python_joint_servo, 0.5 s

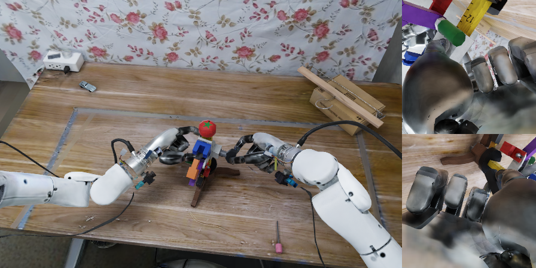R joints -52 -47 -16 -130 3 -50 28, 503 -90 169, 7 89 -46, -87 28 41, 11, tips 34 -148 240, 32 -169 241, 29 -143 144, 51 -138 138, 63 -148 117. L joints -11 44 125 -78 -30 -42 42, 529 -12 169, -5 -96 -26, 100 -6 2, 27, tips -43 151 229, -42 189 229, -14 157 133, 6 159 130, 23 168 117. Camera 36 -36 891, 60 4 -80, 6 -100 0
right.servo_j([-0.912, -0.822, -0.275, -2.264, 0.059, -0.866, 0.488])
right.gripper.move(0.011)
right.move_thumb(0.034, -0.148, 0.240)
right.move_index(0.032, -0.169, 0.241)
right.move_middle(0.029, -0.143, 0.144)
right.move_ring(0.051, -0.138, 0.138)
right.move_little(0.063, -0.148, 0.117)
left.servo_j([-0.190, 0.773, 2.175, -1.362, -0.516, -0.739, 0.727])
left.gripper.move(0.027)
left.move_thumb(-0.043, 0.151, 0.229)
left.move_index(-0.042, 0.189, 0.229)
left.move_middle(-0.014, 0.157, 0.133)
left.move_ring(0.006, 0.159, 0.130)
left.move_little(0.023, 0.168, 0.117)

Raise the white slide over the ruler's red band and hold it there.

right.servo_j([-0.904, -0.810, -0.285, -2.259, 0.057, -0.868, 0.484])
right.gripper.move(0.000)
left.gripper.move(0.000)
